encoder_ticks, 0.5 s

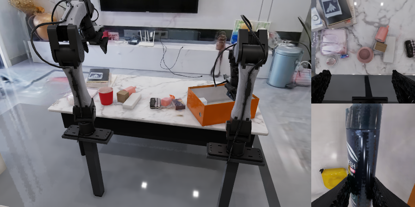R joints -1 101 72 -52 11 -28, 347 -347 76, 13 -19 -97, 42 -88 23, 30. L joints 12 78 99 -85 5 11, 273 357 305, 43 1 -90, 1 -100 -1, 94. Camera -706 -149 602, 85 18 -49, 21 -98 0
2041,3196,2863,1454,2170,1732,30,2189,2936,3169,1079,2109,2170,94

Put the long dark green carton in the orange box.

2035,3242,2806,1571,2172,1714,11,2189,2936,3169,1079,2109,2170,94
